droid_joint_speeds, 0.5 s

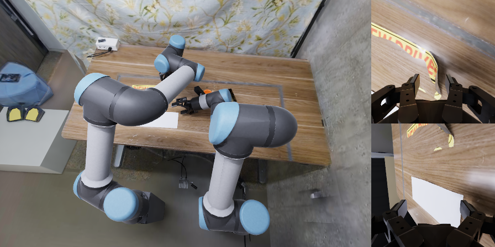R joints -179 -59 118 -147 -33 -2, 515 95 62, -3 84 -54, 2 -54 -84, 85. L joints -202 -53 79 -107 -82 -50, 682 162 72, -10 19 -98, 45 -87 -22, 42. Camera -19 16 1014, 43 2 -90, 9 -100 1

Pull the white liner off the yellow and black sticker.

[-0.01, -0.12, -0.01, 0.14, -0.16, -0.01, 0.00, -0.01, -0.03, -0.06, 0.10, 0.00, -0.01, 0.50]
